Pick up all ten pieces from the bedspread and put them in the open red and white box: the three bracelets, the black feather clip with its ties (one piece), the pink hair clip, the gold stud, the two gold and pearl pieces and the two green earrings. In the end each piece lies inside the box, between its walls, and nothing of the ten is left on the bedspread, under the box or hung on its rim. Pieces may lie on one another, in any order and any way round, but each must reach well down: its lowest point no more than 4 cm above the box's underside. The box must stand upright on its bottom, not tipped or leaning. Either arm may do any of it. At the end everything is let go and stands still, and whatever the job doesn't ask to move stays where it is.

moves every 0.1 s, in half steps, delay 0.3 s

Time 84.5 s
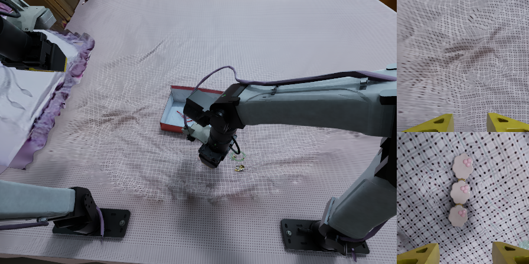C554 R509623315491599507551499586035 L416562342502587548600500497022

R475532510
R475542510
R476538513
R476536513
R479534511
R481528510
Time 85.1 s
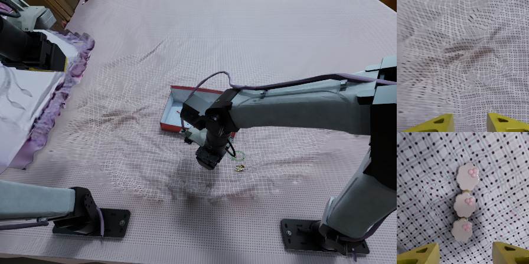C554 R507627315492599506550499586035 L416562342502587548600500497022

R486528508
R489528507
R492530505
R494534504
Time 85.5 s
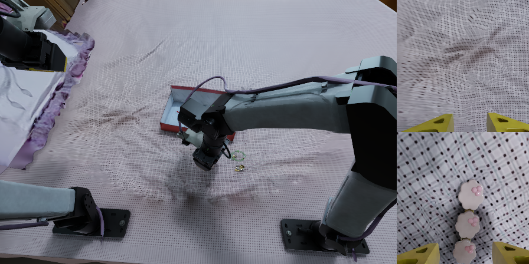C554 R505630316491599507551499586035 L416562342502587548600500497022

R497530503
R500526500
R501522498
R503520499
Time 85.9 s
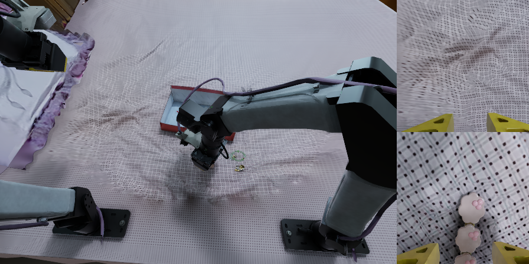C554 R503632317490599507551499586035 L416562342502587548600500497022

R503520497
R503520497
R503518497
R503512499
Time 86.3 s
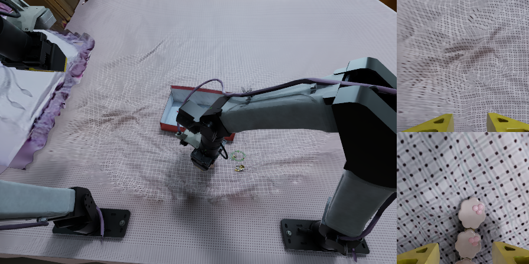C554 R503633317489599508551499586035 L416562342502587548600500497022

R500504500
hold
hold
R500500500499500502464
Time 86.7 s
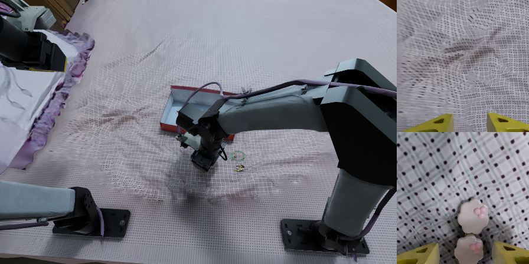C554 R504635317491599506551499586035 L416562342502587548600500497022

R500498500499498502464
R500498500500498500483
R500498500500500500483
R500498500500500500483
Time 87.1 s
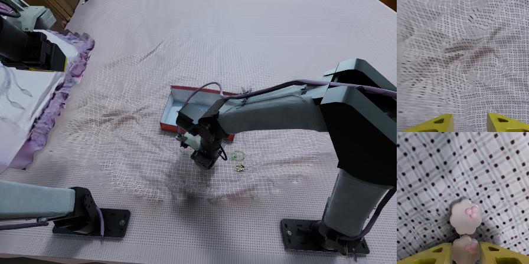C554 R503635317491599506551499586018 L416562342502587548600500497022

hold
R501470504500498500490
R500442511498496499490
R502400524498494499490
R500364536500490500490
R511350553500490500490
R524348558497488497490
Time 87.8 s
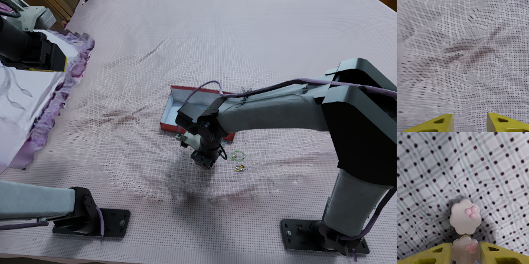C554 R503633317492600505550499587017 L416562342502587548600500497022

R533370572495488492490
R539398580491486488490
R540458576487486484490
R542500564483486481490
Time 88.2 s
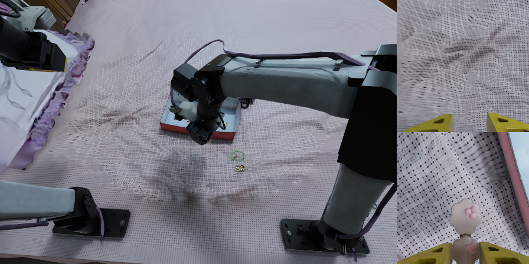C554 R501610329489599510547497588017 L416562342502587548600500497022

R539518557483486483490
R526512533487486489490
R520522533490488492490
R518534532491488495490
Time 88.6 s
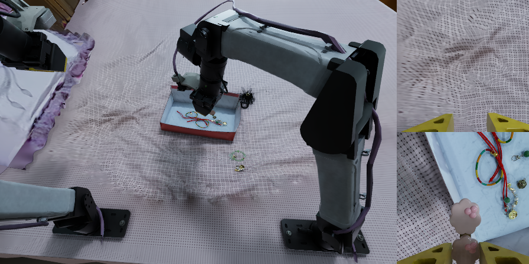C554 R505602346493599509545495589017 L416562342502587548600500497022

R514550548493490495490
R513542539493492495490
R511548534495492496490
R506546525495492496490
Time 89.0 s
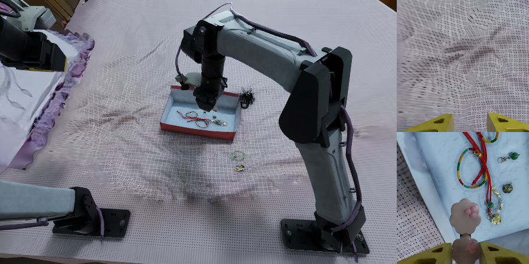C554 R507607353497600505540497592017 L416562342502587548600500497022

R504548525497492497490
R503548527497494497490
R504536525
R504524523
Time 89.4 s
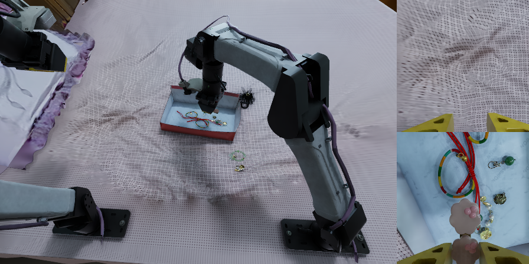C554 R509615358500600501537499593017 L416562342502587548600500497022

R503516520502496501490
R503516516
R504522512
R504522512
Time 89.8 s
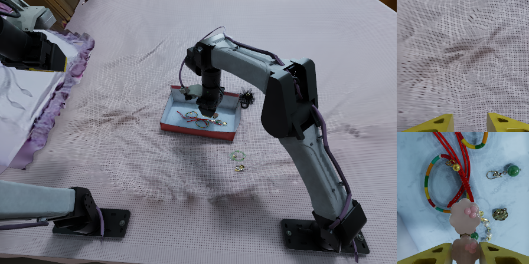C554 R509622360501600499536500593017 L416562342502587548600500497022

R507524509497498497490
R510528508
R511526506495498496490
R508512507
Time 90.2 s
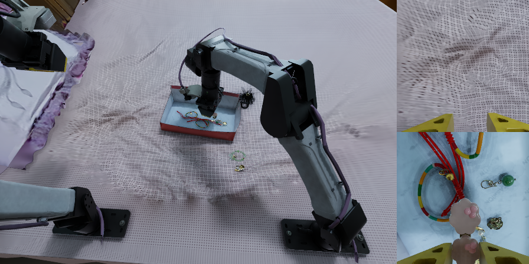C554 R508624362501600500535499594017 L416562342502587548600500497022

R505500508
R504498508
R506498506
R506500506
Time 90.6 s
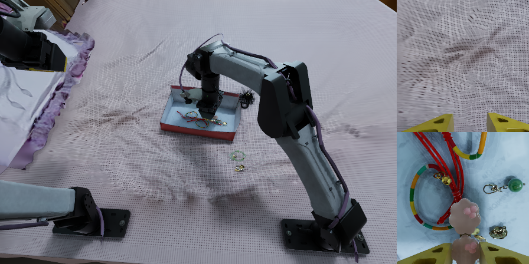C554 R509628362502600498534501594017 L416562342502587548600500497022

R505500504
R504500501
R503500497
R502500494
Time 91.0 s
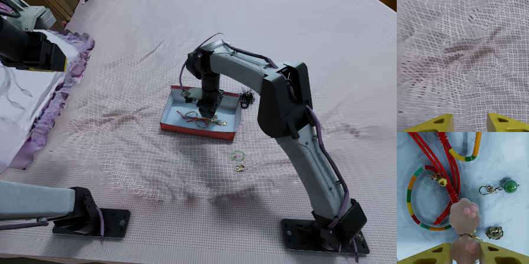C554 R509628363502600499534501594017 L416562342502587548600500497022

R501500496
hold
hold
hold
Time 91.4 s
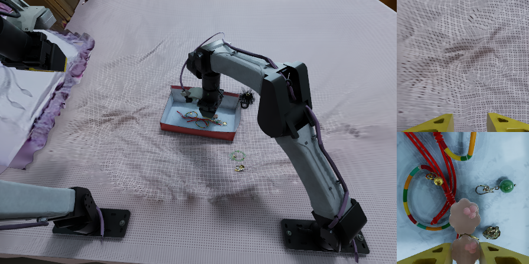C554 R509628363502600499534501594017 L416562342502587548600500497022

hold
R500498500500500500516
R500498500500500500516
R499470502503514503514
R499442502506528506500
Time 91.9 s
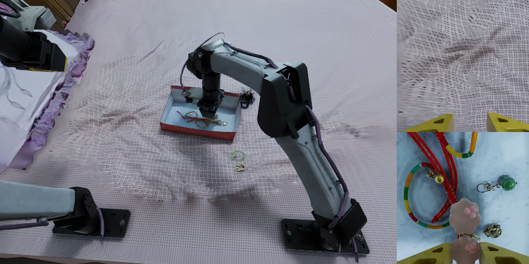C554 R509628363502600498534501594018 L416562342502587548600500497022

R503414492507544509500
R508394479509552512500
R517384453512558515500
R523382432513560517500
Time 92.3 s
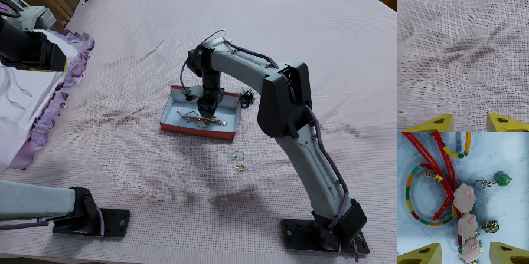C554 R509625363502600499539501592032 L416562342502587548600500497022

R523408419515560518500
R515434429520558520500
R501464449519546518500
R500480453520546516500
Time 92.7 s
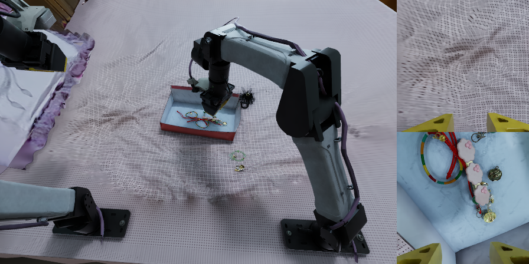C554 R515613355500600500561500579032 L416562342502587548600500497022

R503486452522548516500
R508486456520542514500
R509484452522544515500
R508486454524546515500
